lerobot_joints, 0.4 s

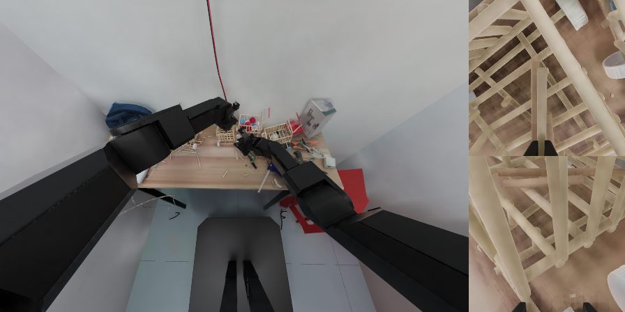R joints -26 3 26 -50 -3 32 12, 633 10 22, 53 66 -53, 78 -62 1, 29. L joints 55 -9 -73 48 53 1 -65, 680 67 79, 17 -4 -98, -61 -79 -8, 3. Torso joints 34. Base. Camera 218 27 608, 49 0 -87, -1 -100 0
{"right_j1.pos": -26.2, "right_j2.pos": 3.2, "right_j3.pos": 25.8, "right_j4.pos": -49.6, "right_j5.pos": -2.9, "right_j6.pos": 31.6, "right_j7.pos": 11.5, "right_grip.pos": 29, "left_j1.pos": 55.4, "left_j2.pos": -9.3, "left_j3.pos": -72.9, "left_j4.pos": 47.5, "left_j5.pos": 53.2, "left_j6.pos": 1.1, "left_j7.pos": -65.5, "left_grip.pos": 3, "t1.pos": 34.1, "forward.pos": 0.0, "left.pos": 0.0, "turn_left.pos": 0.0}

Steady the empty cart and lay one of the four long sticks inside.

{"right_j1.pos": -25.9, "right_j2.pos": 3.2, "right_j3.pos": 25.7, "right_j4.pos": -49.9, "right_j5.pos": -2.9, "right_j6.pos": 31.5, "right_j7.pos": 11.7, "right_grip.pos": 28, "left_j1.pos": 55.3, "left_j2.pos": -9.3, "left_j3.pos": -73.0, "left_j4.pos": 47.5, "left_j5.pos": 53.1, "left_j6.pos": 1.1, "left_j7.pos": -65.5, "left_grip.pos": 18, "t1.pos": 34.1, "forward.pos": 0.0, "left.pos": 0.0, "turn_left.pos": 0.0}
